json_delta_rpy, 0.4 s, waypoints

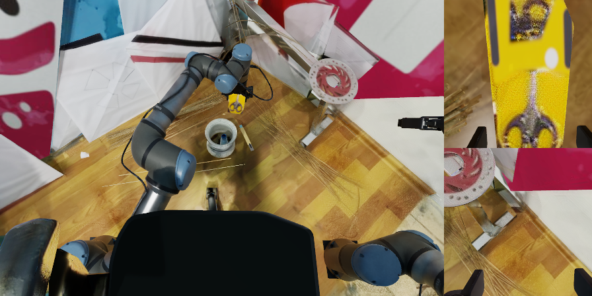R 382 -544 425, 49 -2 -87, -1 -100 1, 88. L 720 -62 35, 0 0 -100, -11 -99 0, 87. Camera 73 3 986, 37 1 -93, 1 -100 0

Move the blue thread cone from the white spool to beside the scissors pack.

{"left": {"position": {"x": -58.4, "y": 39.2, "z": 91.5}, "rotation": {"roll": -0.1, "pitch": -0.3, "yaw": 24.3}}}
